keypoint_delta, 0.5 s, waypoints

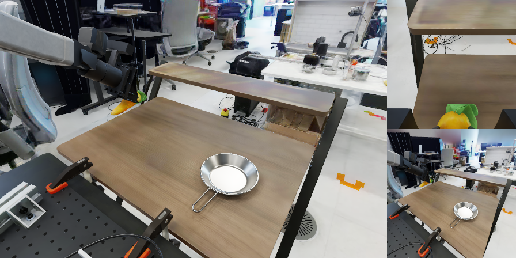R -206 309 665, 46 58 67, 82 0 -57, 30. Camera 394, -1 54 84, 100 1 0

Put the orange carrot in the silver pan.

R650493418500532468476528488
